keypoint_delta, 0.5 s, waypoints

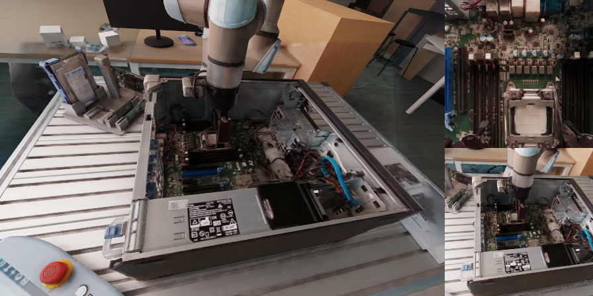R 28 358 363, 1 100 -2, -19 2 98, 87. Camera 410, 10 75 66, 99 -13 0

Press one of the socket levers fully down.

R503508501499501504501501495
